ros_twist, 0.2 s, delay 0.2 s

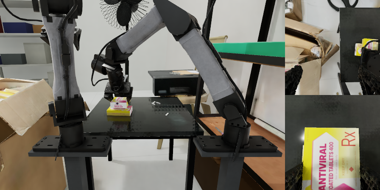R 302 134 57, 52 -4 -86, -7 -100 0, 72. L 260 335 293, 48 0 -88, 0 -100 0, 88. Camera -423 26 280, 97 1 -26, 1 -100 -1

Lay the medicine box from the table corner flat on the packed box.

right_twist: {linear: {x: 0.002, y: 0.002, z: 0.004}, angular: {x: 0.01, y: -0.01, z: 0.00}}
right_gripper: {position: 0.068}
left_twist: {linear: {x: 0.000, y: 0.000, z: 0.000}, angular: {x: 0.00, y: 0.00, z: 0.00}}
left_gripper: {position: 0.088}
